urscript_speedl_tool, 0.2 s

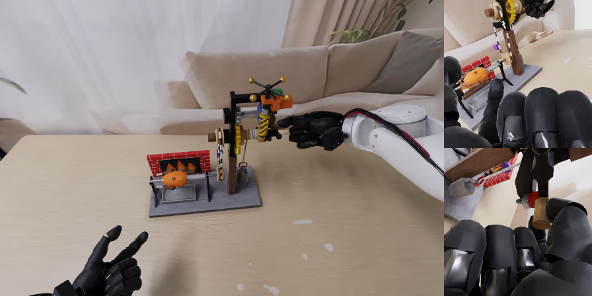R 147 383 461, -95 -21 24, 5 -84 -54, 13, tips -4 -139 198, 11 -158 197, -4 -123 119, -5 -129 104, 21 -117 97. L -177 438 192, 20 -34 92, 59 79 16, 43, tips -25 131 205, -2 178 197, -4 127 108, 4 136 94, 15 128 80. Camera 622, -1 72 70, 100 1 0

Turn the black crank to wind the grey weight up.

speedl(in_tool([-0.019, 0.072, 0.007, 0.00, -0.01, -0.01]), a=5) # right
rq_move(255) # right
set_thumb([0.000, 0.000, 0.000]) # right
set_index([0.000, 0.000, 0.000]) # right
set_middle([0.000, 0.000, 0.000]) # right
set_ring([0.000, 0.000, 0.000]) # right
set_little([0.000, 0.000, 0.000]) # right
speedl(in_tool([0.000, 0.000, 0.000, 0.00, 0.00, 0.00]), a=5) # left
rq_move(132) # left
set_thumb([0.000, 0.000, 0.000]) # left
set_index([0.000, 0.000, 0.000]) # left
set_middle([0.000, 0.000, 0.000]) # left
set_ring([0.000, 0.000, 0.000]) # left
set_little([0.000, 0.000, 0.000]) # left
